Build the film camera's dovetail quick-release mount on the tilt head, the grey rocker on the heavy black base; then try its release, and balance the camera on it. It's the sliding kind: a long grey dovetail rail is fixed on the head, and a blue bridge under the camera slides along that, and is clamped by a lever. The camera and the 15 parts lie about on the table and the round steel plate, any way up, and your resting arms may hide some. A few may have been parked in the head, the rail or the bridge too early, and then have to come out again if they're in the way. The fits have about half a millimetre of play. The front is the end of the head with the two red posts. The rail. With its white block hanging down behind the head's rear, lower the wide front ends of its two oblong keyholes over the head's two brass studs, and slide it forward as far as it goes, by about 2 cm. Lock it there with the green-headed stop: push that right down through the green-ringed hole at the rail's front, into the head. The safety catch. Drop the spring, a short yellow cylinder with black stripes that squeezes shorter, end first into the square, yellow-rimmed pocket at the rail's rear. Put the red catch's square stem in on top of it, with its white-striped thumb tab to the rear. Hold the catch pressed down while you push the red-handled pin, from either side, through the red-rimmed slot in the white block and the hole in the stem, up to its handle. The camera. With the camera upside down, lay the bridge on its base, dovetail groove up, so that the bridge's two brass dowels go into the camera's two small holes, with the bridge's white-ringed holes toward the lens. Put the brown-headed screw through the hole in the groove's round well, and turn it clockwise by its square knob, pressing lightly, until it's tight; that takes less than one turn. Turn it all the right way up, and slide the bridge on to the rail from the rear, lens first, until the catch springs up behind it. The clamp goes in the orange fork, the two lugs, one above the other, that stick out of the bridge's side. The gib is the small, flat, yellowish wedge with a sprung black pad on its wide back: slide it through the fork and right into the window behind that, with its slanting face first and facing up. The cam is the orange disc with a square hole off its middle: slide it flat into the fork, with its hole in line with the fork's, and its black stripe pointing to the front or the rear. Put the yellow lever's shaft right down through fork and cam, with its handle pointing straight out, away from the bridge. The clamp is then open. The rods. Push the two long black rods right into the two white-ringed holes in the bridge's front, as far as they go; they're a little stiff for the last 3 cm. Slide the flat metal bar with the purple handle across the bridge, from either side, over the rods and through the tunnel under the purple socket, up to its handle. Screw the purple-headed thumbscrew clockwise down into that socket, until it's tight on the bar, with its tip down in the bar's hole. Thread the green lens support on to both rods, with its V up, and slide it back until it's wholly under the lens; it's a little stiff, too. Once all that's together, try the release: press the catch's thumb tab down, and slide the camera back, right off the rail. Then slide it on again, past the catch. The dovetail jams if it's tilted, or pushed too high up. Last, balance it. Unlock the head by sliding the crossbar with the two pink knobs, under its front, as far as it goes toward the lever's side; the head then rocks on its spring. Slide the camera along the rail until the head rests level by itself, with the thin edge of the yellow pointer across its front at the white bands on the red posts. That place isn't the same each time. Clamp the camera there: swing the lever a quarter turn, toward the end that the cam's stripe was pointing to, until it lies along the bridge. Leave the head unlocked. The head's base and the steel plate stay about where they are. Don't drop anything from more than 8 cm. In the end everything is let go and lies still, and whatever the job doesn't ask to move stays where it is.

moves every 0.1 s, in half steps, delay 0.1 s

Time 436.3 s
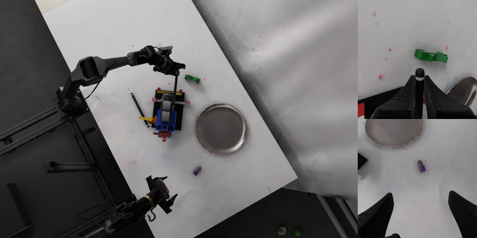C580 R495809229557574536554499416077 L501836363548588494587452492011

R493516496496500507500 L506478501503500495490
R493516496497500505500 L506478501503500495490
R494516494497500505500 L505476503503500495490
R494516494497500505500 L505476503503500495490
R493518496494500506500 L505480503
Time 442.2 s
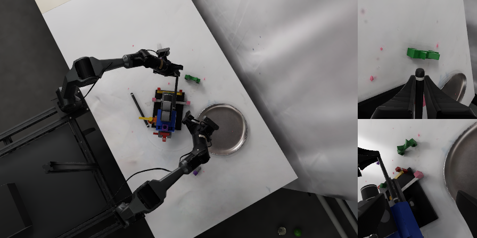C580 R523819304495570572569554452099 L502835361559580495580440491011

R489510499
R489510499498496503500
R489510499498496503500
R489510499498496503500
R489510499
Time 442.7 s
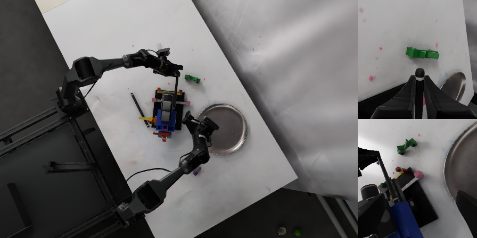C580 R523819304495570572569554452099 L502835361560580495579440491011

R489510499
R490510497
R490510497
R492510498
R492510498
R491510500
R492510498
R492510498
R492510498
R492508498
R492508498
R492508498
R494508499
R494508499
R494506499
R494506499
R494506499
R494506499 L501500498500500496490
R496506500 L500500496498500492490
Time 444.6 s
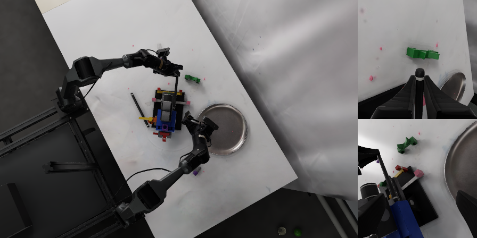C580 R523820304494570571569554453099 L502835361560580495579440491011

R496504500 L501500494499500490490
R497502501 L499498493499498490490
L500496491499498493490
L501496489
L502498488
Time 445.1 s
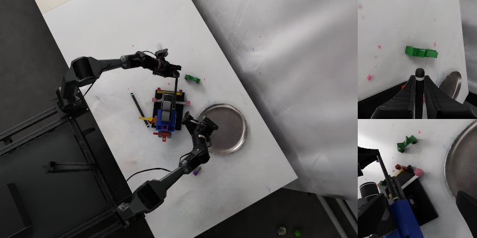C580 R522820303493570571569555453099 L502835360564576495576436493011

L502498485
L501500482
L502500480
L502500485
L502500485
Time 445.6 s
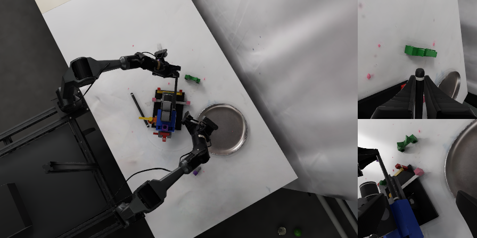C580 R522820303493570571569555453099 L501835360565576496576435493011

L503502486
L503502486
L503500486
L503502486
L503502486
L503502486
L503502486
L503502486
L503500486
L502500488
L502502488
L502502488
L502502488
L502502488
L502502488
L501502489
L501502489
L501500494
L500500500
L501500503
L501500507497504501490
L501500507
L500500504
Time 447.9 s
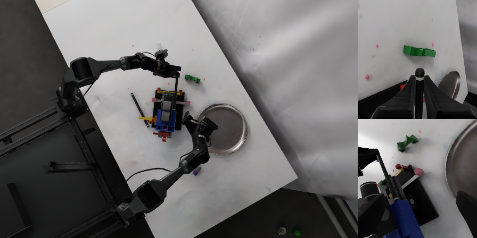C580 R522820304493570571569555453099 L502835359565576496575435492011

L500500504
L499498506
L498498508
L498498508
L497498510
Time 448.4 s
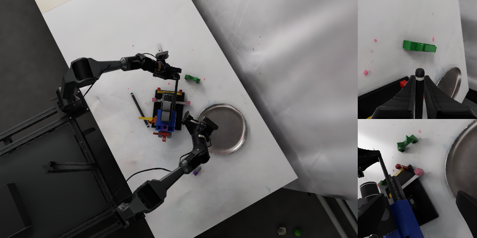C580 R522820304493570571569555453099 L502835357565576493575435491011

L497498510
L494498510
L494498510
L495498513
L495496518
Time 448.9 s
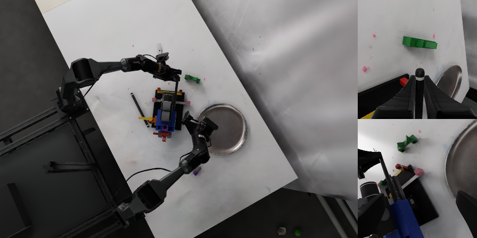C580 R522820304493570571569555453099 L502836355564576492576435491011

L496496520
L496496520
L496496520
L496494520
L496494520
L497496517
L497496517
L497496517
L497496517
L497496517
L497496517
L498496515
L498496512
L499496506
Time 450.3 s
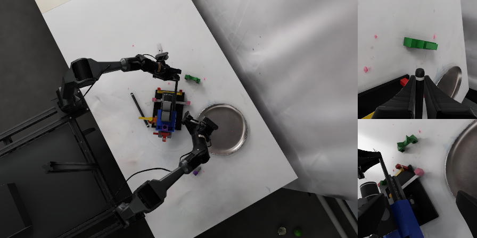C580 R522820304493570571569555453099 L502836356564576493576435492011

L500496504
L500498504
L500498504
L500498504
L500498504
L500498504
L500498504
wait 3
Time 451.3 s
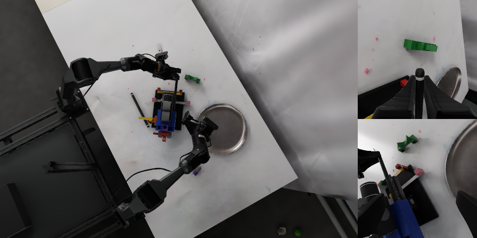C580 R522820304493570571569555453099 L502835357565576493576435492011

hold
L501500494498500499507
L501500487
L502500485
L502502480
L501502478
L500502475
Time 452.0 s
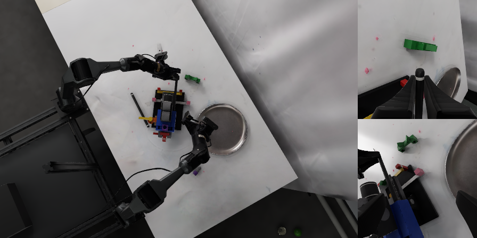C580 R522820304493570571569555453099 L501835356565576494575435493011

L500502475
L500504475
L499504477
L499504477
L499504477
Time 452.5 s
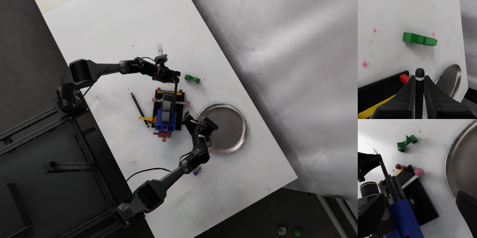C580 R522820304493570571569555453099 L501835353565575494575434492011

L498504478
L499502477
L499502477
L499504477
L499502477
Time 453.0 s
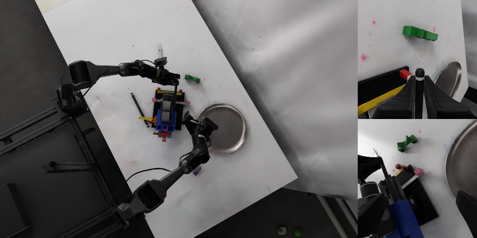C580 R522820304493570571569555453099 L501835350565575494575434493011

L499502477
L498502478
L499502477
L499502477
L499502477
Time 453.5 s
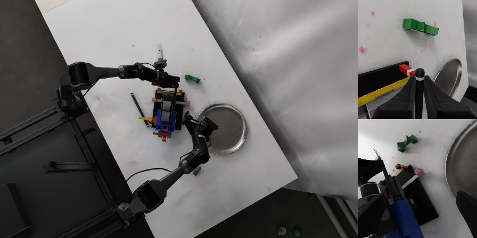C580 R522820304493570571569555453099 L501835347565575494575434493011

L500502484
L500502488
L499502493
L501502494
L501502494
L501502494
L501502494
L501502494
L501502494
